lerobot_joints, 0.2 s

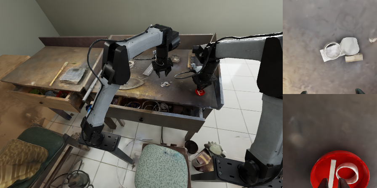R joints 21 121 91 -59 0 -4, 373 -165 36, 1 1 -100, 42 -91 0, 9. L joints -33 138 132 -82 0 -54, 400 49 92, 4 -3 -100, 36 -93 4, 37. Camera -94 -3 559, 57 24 -79, 23 -96 -12
{"right_j1.pos": 21.1, "right_j2.pos": 121.0, "right_j3.pos": 90.8, "right_j4.pos": -59.2, "right_j5.pos": -0.2, "right_j6.pos": -4.0, "right_grip.pos": 9, "left_j1.pos": -33.1, "left_j2.pos": 138.0, "left_j3.pos": 132.3, "left_j4.pos": -81.6, "left_j5.pos": 0.0, "left_j6.pos": -54.1, "left_grip.pos": 38}

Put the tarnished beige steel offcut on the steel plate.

{"right_j1.pos": 21.1, "right_j2.pos": 122.3, "right_j3.pos": 95.6, "right_j4.pos": -64.5, "right_j5.pos": -0.4, "right_j6.pos": -3.9, "right_grip.pos": 17, "left_j1.pos": -35.9, "left_j2.pos": 143.9, "left_j3.pos": 136.3, "left_j4.pos": -79.1, "left_j5.pos": 0.0, "left_j6.pos": -63.1, "left_grip.pos": 38}
